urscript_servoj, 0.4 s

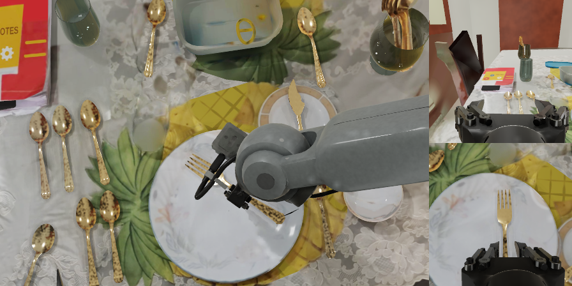R joints 30 42 -93 118 126 -39 44, 359 -129 46, 11 8 -99, 63 -78 1, 30. L joints 124 -74 -38 -135 -10 -3 1, 300 219 158, 95 -14 -27, -15 -99 -1, 89. Camera 155 -22 1174, 25 -8 -97, -29 -96 0
servoj([0.5261, 0.7394, -1.6175, 2.0607, 2.1918, -0.6811, 0.7645]) # right
rq_move(171) # right
servoj([2.1689, -1.2930, -0.6572, -2.3527, -0.1812, -0.0441, 0.0118]) # left
rq_move(0) # left

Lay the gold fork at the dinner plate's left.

servoj([0.5489, 0.8158, -1.7289, 2.0125, 2.1582, -0.5940, 0.6909]) # right
rq_move(180) # right
